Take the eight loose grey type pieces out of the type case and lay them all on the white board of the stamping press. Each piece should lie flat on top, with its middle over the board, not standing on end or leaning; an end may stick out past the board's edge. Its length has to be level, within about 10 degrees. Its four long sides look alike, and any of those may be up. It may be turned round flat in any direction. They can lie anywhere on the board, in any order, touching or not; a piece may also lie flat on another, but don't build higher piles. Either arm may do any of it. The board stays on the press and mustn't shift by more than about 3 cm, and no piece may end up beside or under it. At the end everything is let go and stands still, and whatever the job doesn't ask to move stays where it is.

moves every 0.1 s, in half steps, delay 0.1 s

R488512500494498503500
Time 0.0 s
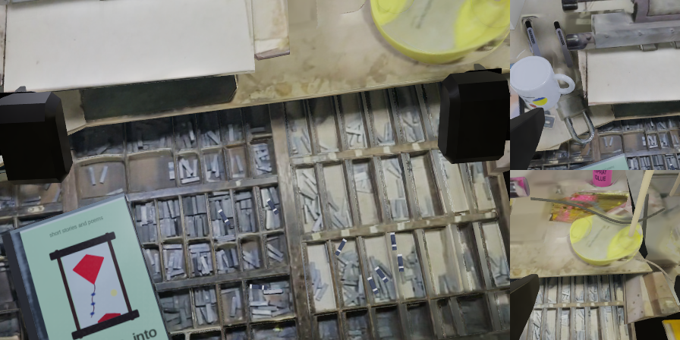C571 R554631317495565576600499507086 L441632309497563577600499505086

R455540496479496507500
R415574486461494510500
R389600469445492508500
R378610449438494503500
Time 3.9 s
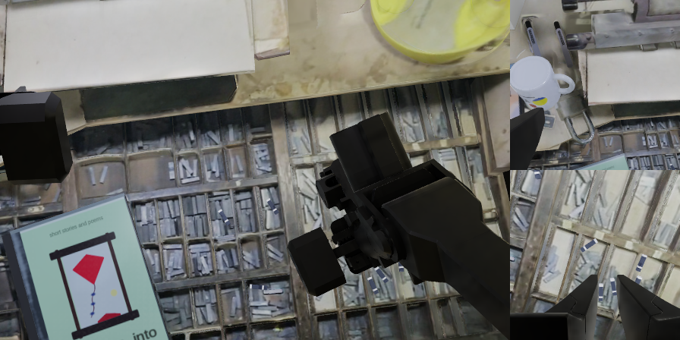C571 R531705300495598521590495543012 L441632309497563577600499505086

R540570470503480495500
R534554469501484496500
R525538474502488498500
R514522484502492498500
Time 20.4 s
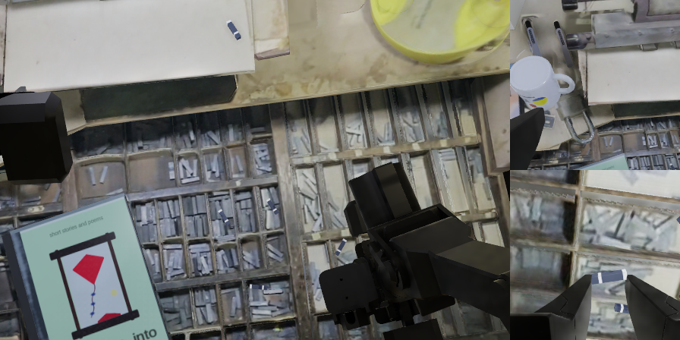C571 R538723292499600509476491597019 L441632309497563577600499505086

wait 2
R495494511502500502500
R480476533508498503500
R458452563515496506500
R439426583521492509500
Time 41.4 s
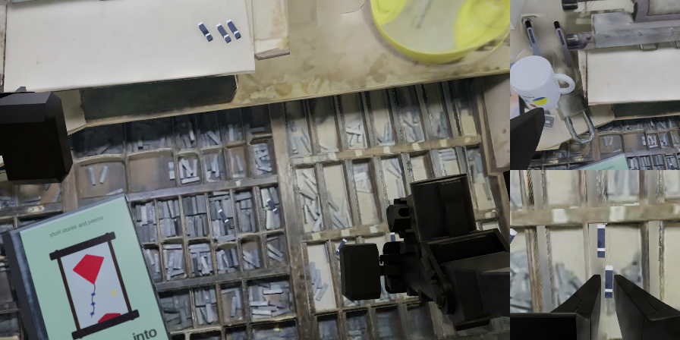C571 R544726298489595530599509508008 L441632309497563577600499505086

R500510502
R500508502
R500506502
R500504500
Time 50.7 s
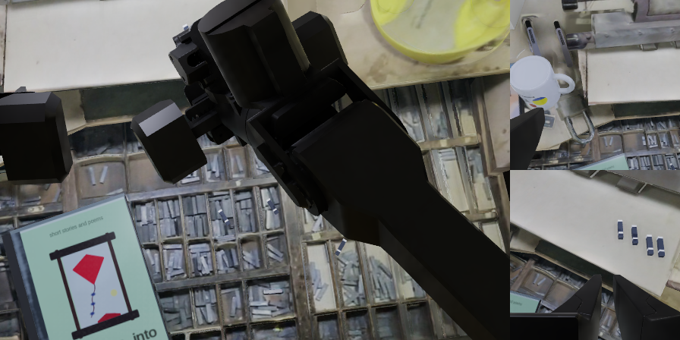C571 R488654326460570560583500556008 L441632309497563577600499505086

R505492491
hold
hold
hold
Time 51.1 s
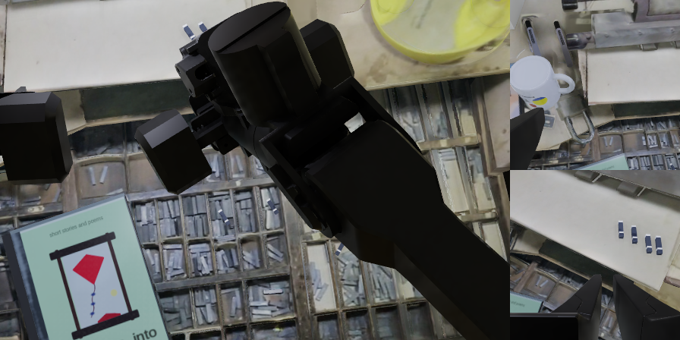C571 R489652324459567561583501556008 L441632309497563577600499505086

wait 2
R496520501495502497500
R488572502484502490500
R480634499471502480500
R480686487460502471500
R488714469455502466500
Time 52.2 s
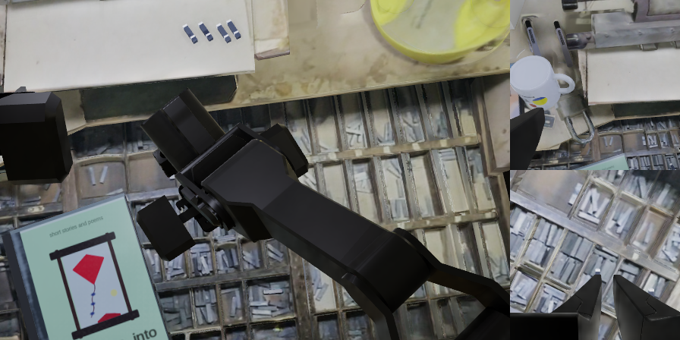C571 R489709313488596527584495554008 L441632309497563577600499505086

R508538485493500493500
R500506498
hold
hold
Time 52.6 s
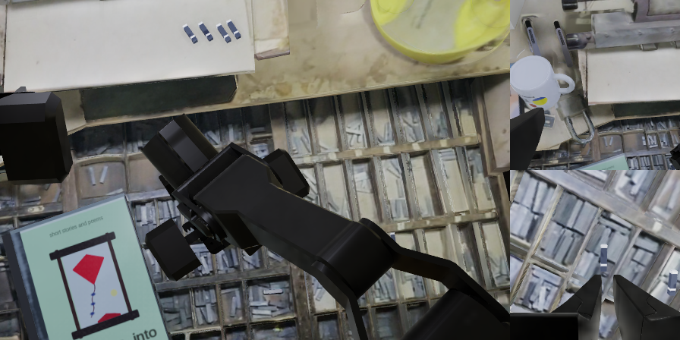C571 R490717310494597522584493554008 L441632309497563577600499505086

hold
R495510507
R492518515
R490520518
R492518515
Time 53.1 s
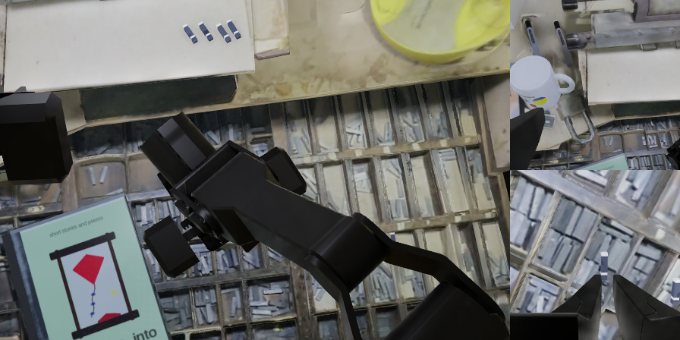C571 R490720311494597522584493554008 L441632309497563577600499505086

R492514511
R495516507
R497516505
R498510502
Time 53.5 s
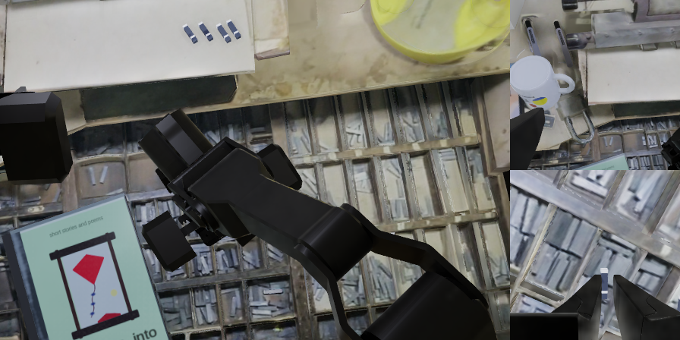C571 R489723313494597522584493553008 L441632309497563577600499505086

R500510500
R498510502
R498510502
R500508502
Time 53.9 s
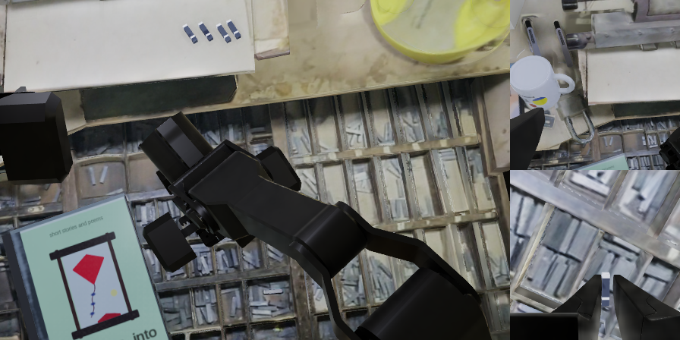C571 R489725313494597522584493553008 L441632309497563577600499505086

R498504500
hold
R500500500500498500492
R500500500500500500492
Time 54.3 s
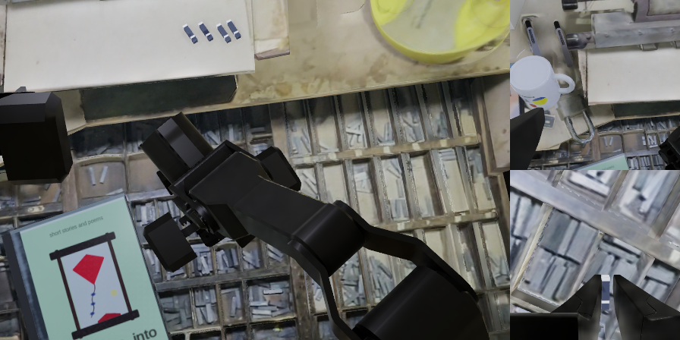C571 R489726314494597522584493554005 L441632309497563577600499505086

hold
hold
hold
R500492500
R502484498
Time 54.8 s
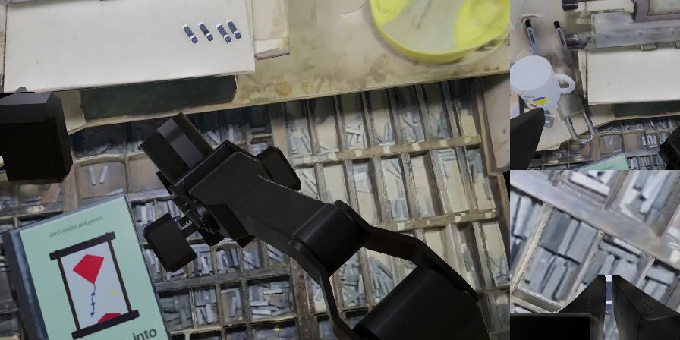C571 R489726314494597522584493554003 L441632309497563577600499505086

R502476498
R502472498
R500474498
R498484498
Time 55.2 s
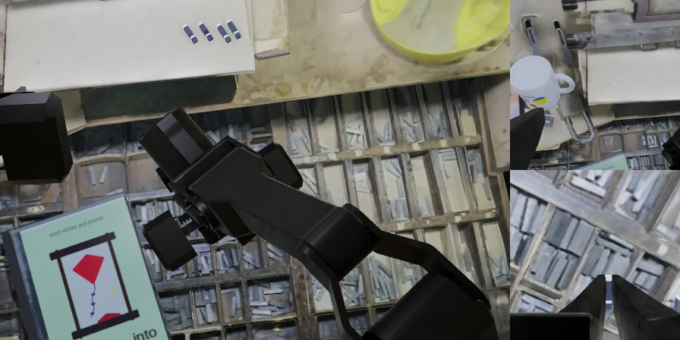C571 R489721313494597522584493554003 L441632309497563577600499505086

R498494500
hold
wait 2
R500488502
R503462508507500505497
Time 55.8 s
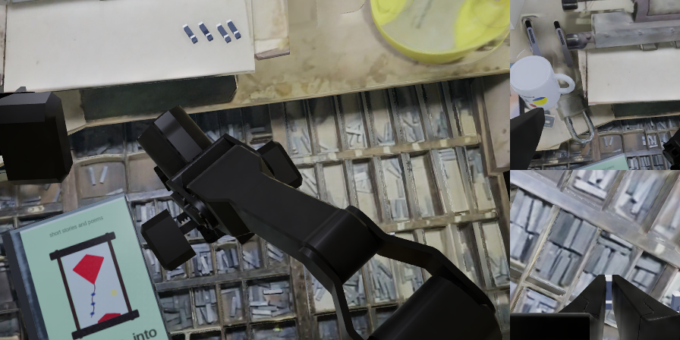C571 R489720313494597522584493554003 L441632309497563577600499505086

R506422515512500512497
R513388520517502518497
R521368517521502519497
R528356512525502521497
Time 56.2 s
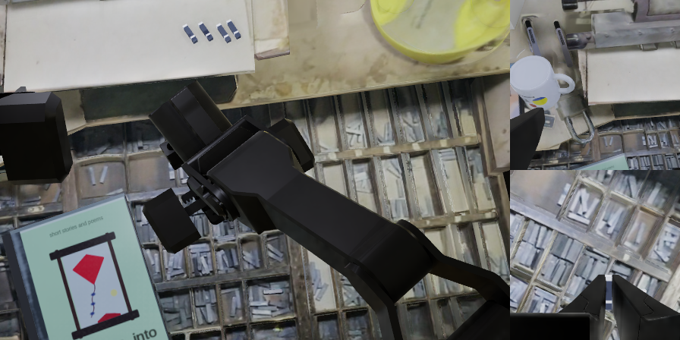C571 R490703317485594531585496552003 L441632309497563577600499505086

R537354503525502521497
R542360494525502521497
R543374488525502519497
R540396484522500515497
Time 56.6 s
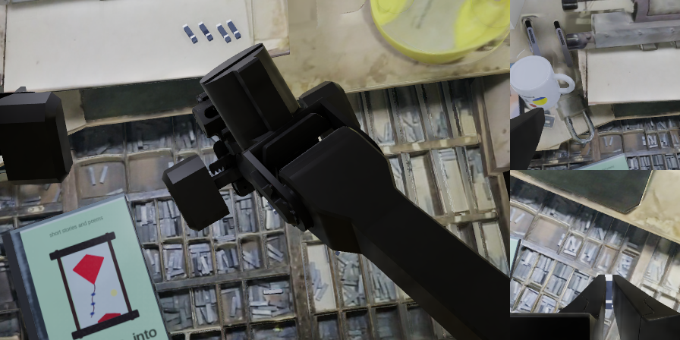C571 R497675318473584547586500550003 L441632309497563577600499505086

R532422485516500510497
R521454489509500507497
R509482495
R504498497
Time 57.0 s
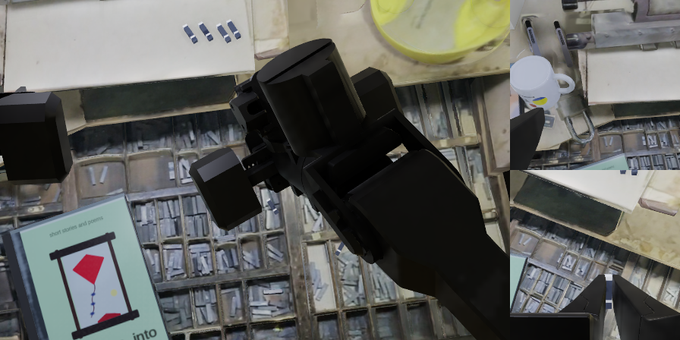C571 R502661316468577555587501550003 L441632309497563577600499505086

hold
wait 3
R495500511498500498497
R491500521493500495497
R490500528491500495497
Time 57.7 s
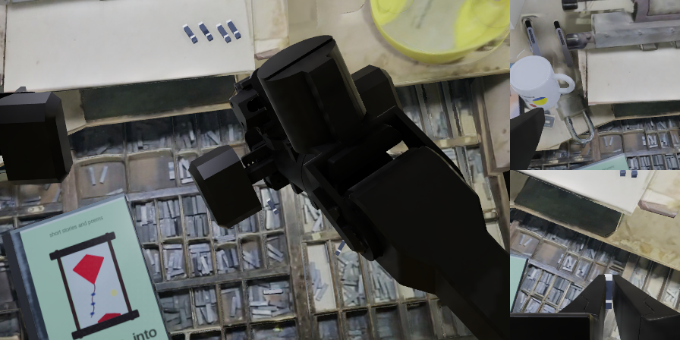C571 R502661317468578554587501550003 L441632309497563577600499505086

R490500528491500495497
R490502526491500495497
R491500521493500495497
R491500521493500497497
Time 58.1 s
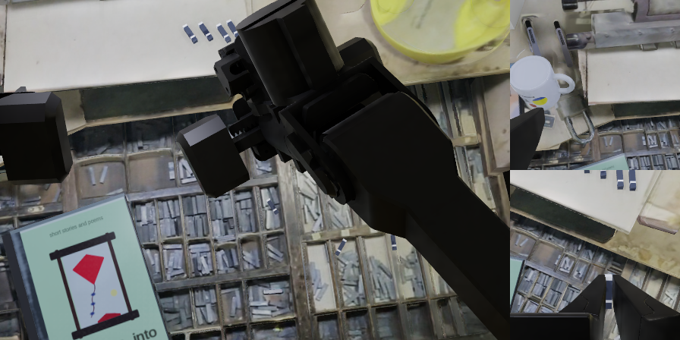C571 R500661323471582549587501550003 L441632309497563577600499505086

R492500525493500495497
R490500528491500495497
R490502528491500495497
R490502528491500495497
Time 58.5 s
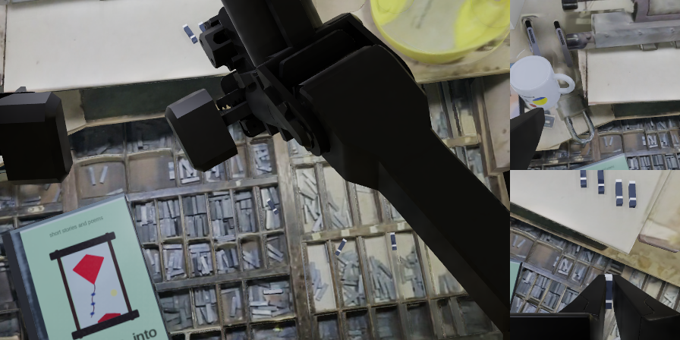C571 R498661328474585545587501550003 L441632309497563577600499505086

R493502521493500495497
R493500521493500495497
R491502523493500495497
R490500528491500495497
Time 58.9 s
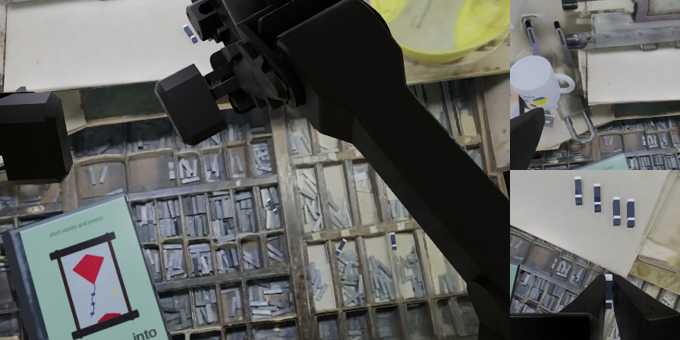C571 R496662332476588540587500550003 L441632309497563577600499505086

R490502528491500495497
R490500528491500495497
R493500521493500497497
R496508515
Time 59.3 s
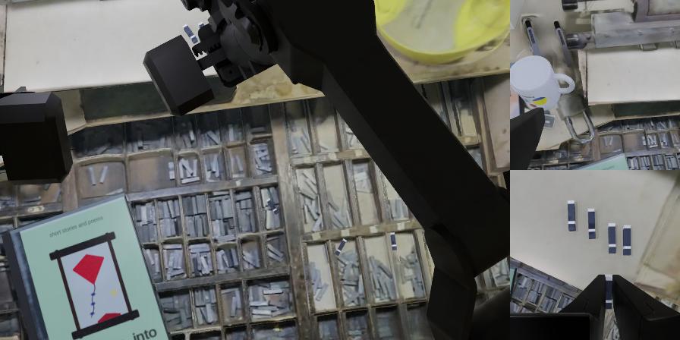C571 R494662337479591536587500550003 L441632309497563577600499505086

R498514514
R499514508
R500508502
hold
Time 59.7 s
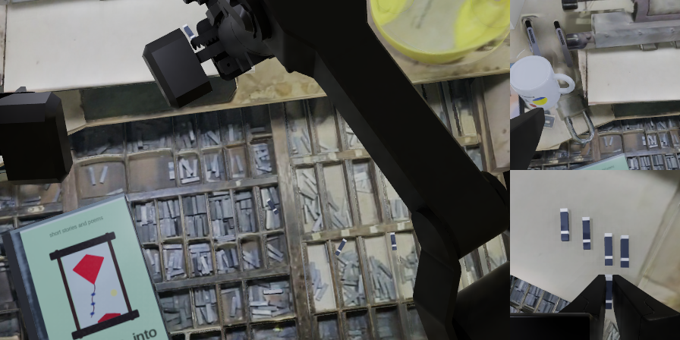C571 R493664340480592534587500550003 L441632309497563577600499505086

hold
R500502500500500500514
R502502502500500500508
R500500500500500500507
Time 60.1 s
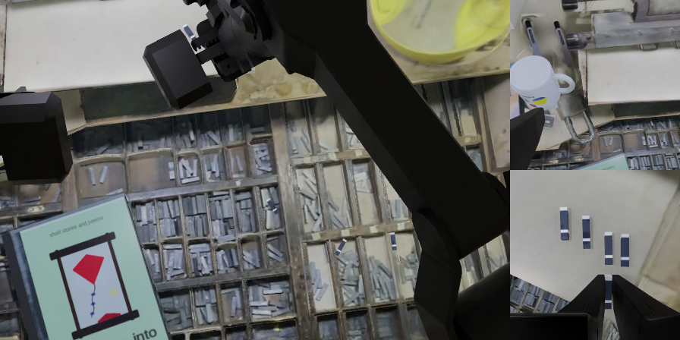C571 R493664340480592534587500550010 L441632309497563577600499505086

R498498500500500500495
hold
hold
hold
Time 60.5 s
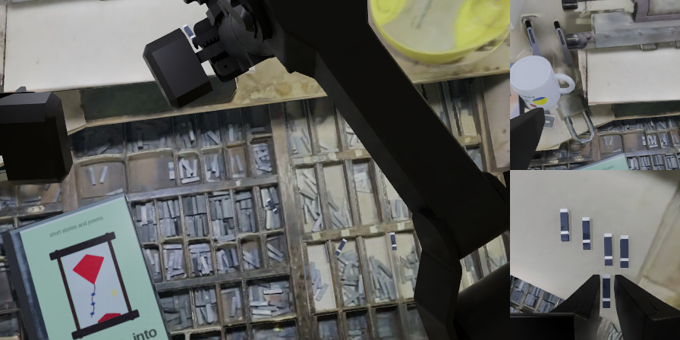C571 R493664340480592534587501550009 L441632309497563577600499505086

hold
R502492498
R501480496
R504480485504500501500
R509486479509500505500
R509492477511500507500
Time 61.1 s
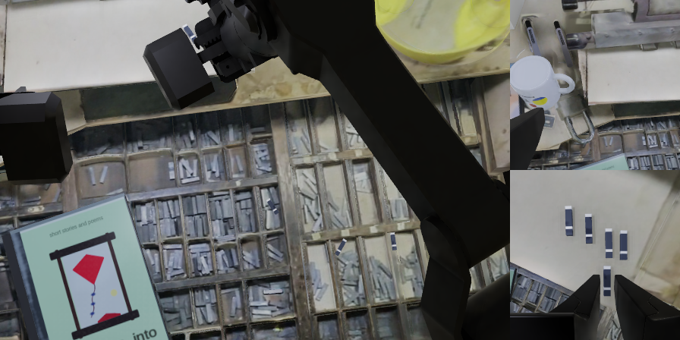C571 R494661338479591535586501550009 L441632309497563577600499505086

R509490477513500506500
R509490477511500507500
R507490479511500507500
R506492483507500505500
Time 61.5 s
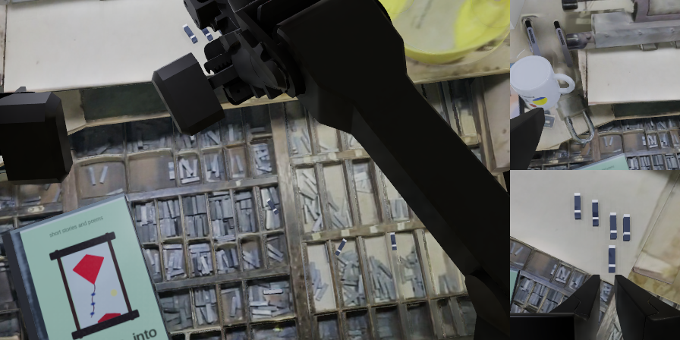C571 R496659333475587543586500551009 L441632309497563577600499505086

R506490483507500505500
R507486479509500505500
R509484477511500507500
R509482477511500507500
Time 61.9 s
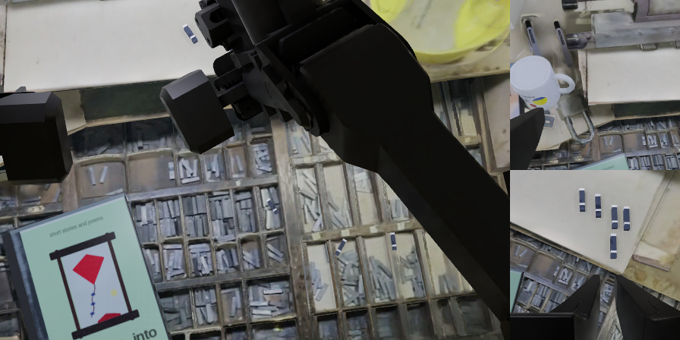C571 R497657329471583548586500551009 L441632309497563577600499505086

R509484479509502507500
R509482479511502507500
R507486481509500505500
R505492489
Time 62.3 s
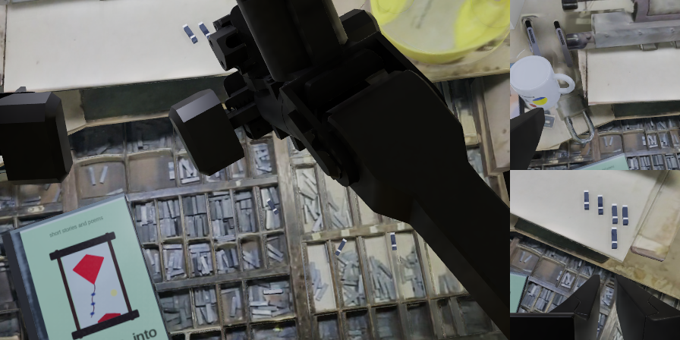C571 R498653325468578554586501550009 L441632309497563577600499505086

hold
hold
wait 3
R497540505495500495500
R491640509484500484500
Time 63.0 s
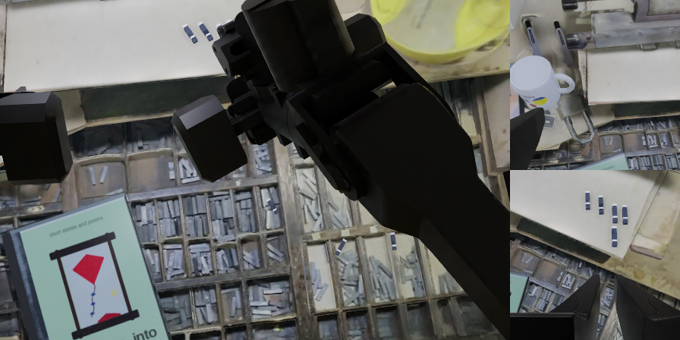C571 R499653324468577555586500551009 L441632309497563577600499505086

R499754496469500470500
R523810464462498461500
R543778435466496462500
R540680440478498475500
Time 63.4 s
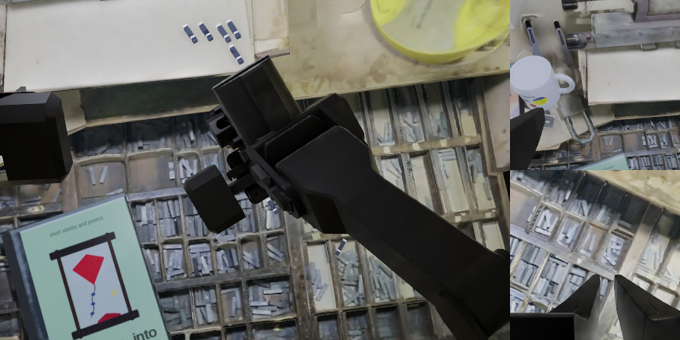C571 R502701319485592537585493552009 L441632309497563577600499505086

R520574471490500489500
R501512496
R498496502
R498500500
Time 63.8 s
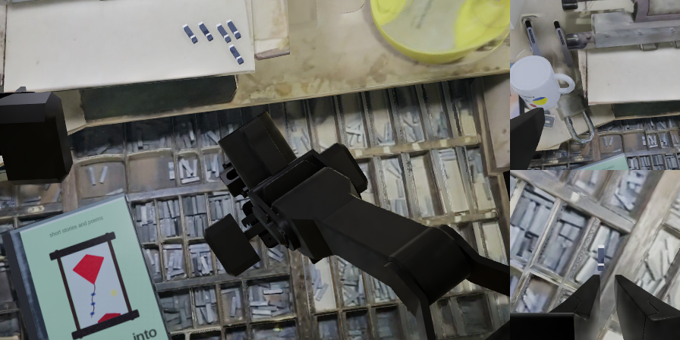C571 R506716313492595531584490553009 L441632309497563577600499505086

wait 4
R497508507
R492518513
R490522518
R488520518
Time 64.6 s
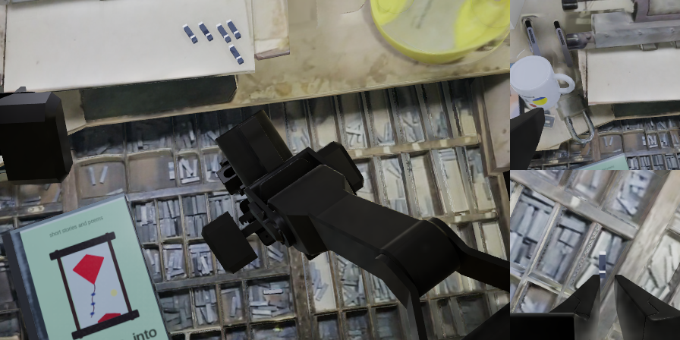C571 R505718314492595531584490553009 L441632309497563577600499505086

R490518516
R492516511500498500500
R495514507
R499516504
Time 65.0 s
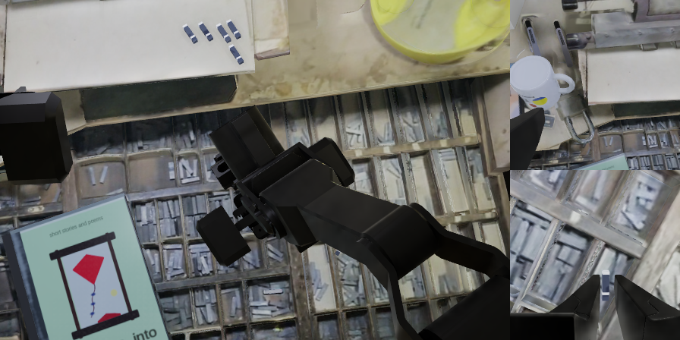C571 R504722317492595531584490554009 L441632309497563577600499505086

R498512502
R498510502
R500510502
R500508502
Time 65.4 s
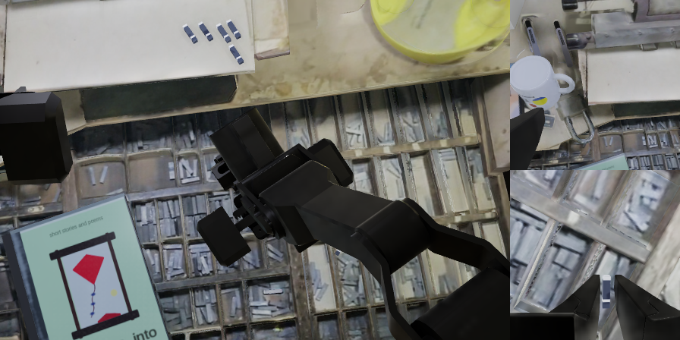C571 R504724317492595531584490554009 L441632309497563577600499505086

R500508500
hold
hold
R500500500500500500490
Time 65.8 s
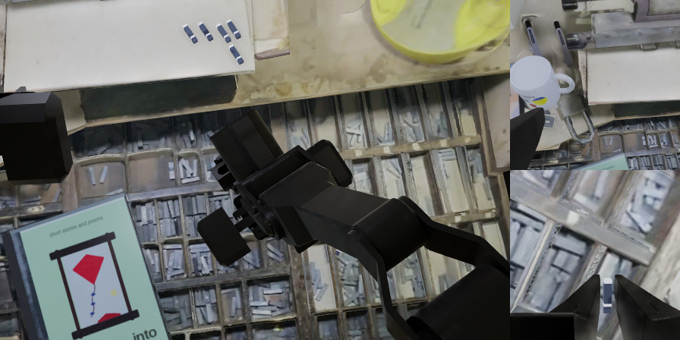C571 R503726318492595531584490554009 L441632309497563577600499505086

R500500500500500500490
hold
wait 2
R500492498
R502484498
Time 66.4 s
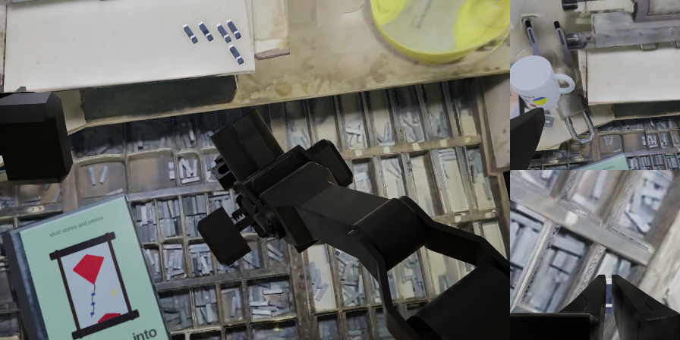C571 R504725318492595531584489554003 L441632309497563577600499505086

R502476498
R502472498
R502474498
R500484500
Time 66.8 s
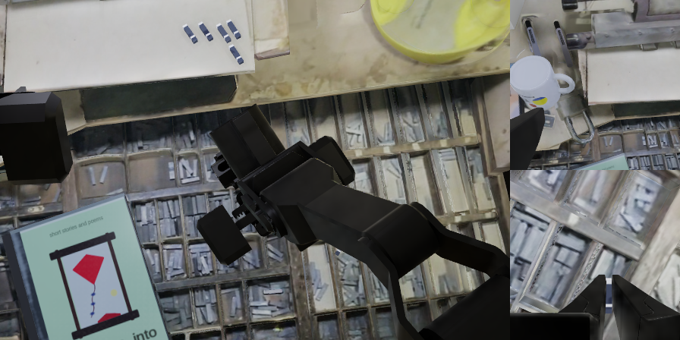C571 R504722317492595531584489554003 L441632309497563577600499505086

R500494500
hold
hold
R495482505503500504497
R484440514509500509497
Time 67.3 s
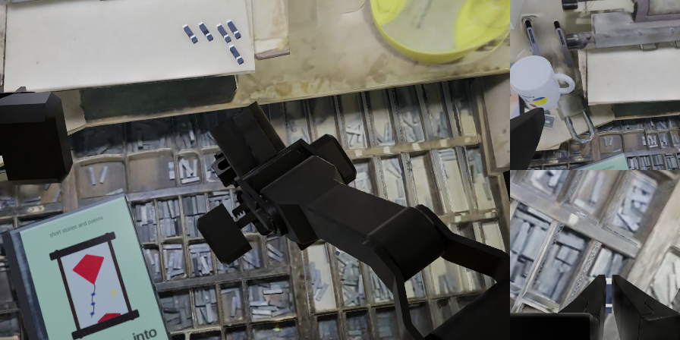C571 R504719317492595531584490554003 L441632309497563577600499505086

R473386522517500518497
R469338523524500525497
R471310512528500528497
R482306499528500528497
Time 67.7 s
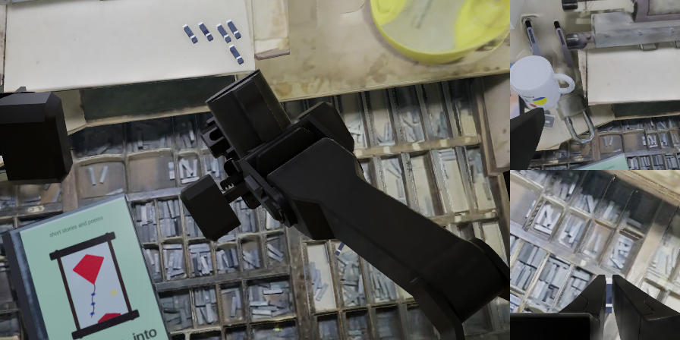C571 R498696321480588542584494553003 L441632309497563577600499505086

R492320485524500527497
R501354480519500521497
R502410484512498514497
R503464493505498505497
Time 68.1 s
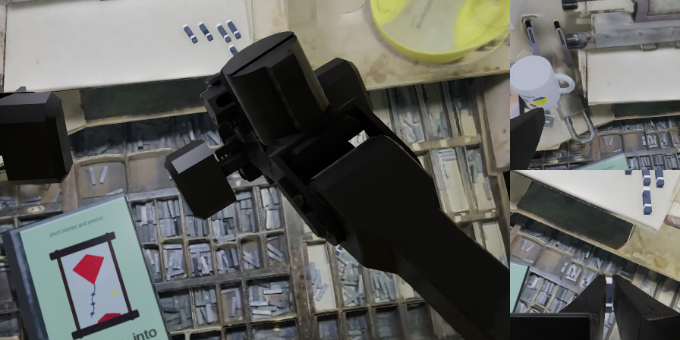C571 R496663320466576555585500553003 L441632309497563577600499505086

R502494500
hold
hold
hold
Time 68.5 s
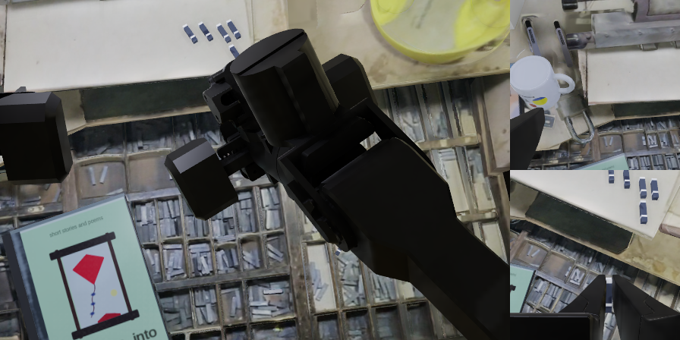C571 R496661319464575556585501553003 L441632309497563577600499505086

R495498511498502498497
R491500521493502495497
R490500528491500493497
R490500528491500493497
R492500527489500495497
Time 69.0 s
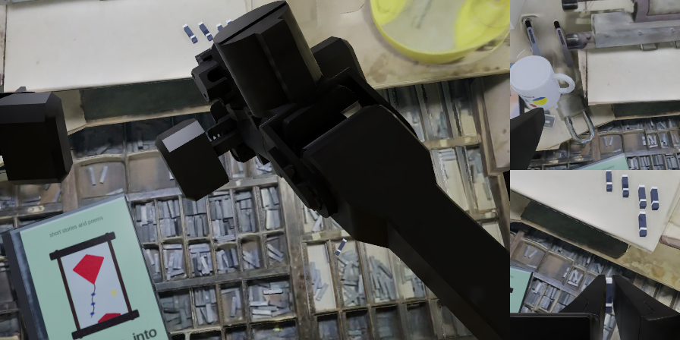C571 R494661324467579553585500553003 L441632309497563577600499505086

R490500528489500495497
R490500526491500493497
R490502526491500493497
R490502526491500493497
